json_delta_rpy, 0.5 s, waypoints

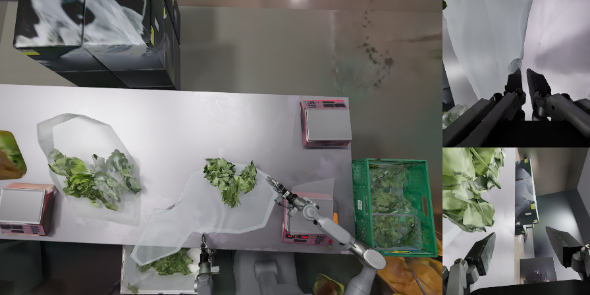R 734 43 189, 71 68 -18, 19 6 98, 70. L 399 472 21, 74 2 -67, -67 -2 -74, 10. Camera 780 316 1458, 13 -1 -99, -9 -100 0

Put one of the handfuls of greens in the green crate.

{"right": {"position": {"x": -130.5, "y": 102.2, "z": -61.9}, "rotation": {"roll": -6.6, "pitch": 16.4, "yaw": -7.5}, "grip": 0.99}, "left": {"rotation": {"roll": 0.1, "pitch": 0.1, "yaw": 0.0}, "grip": 0.00}}
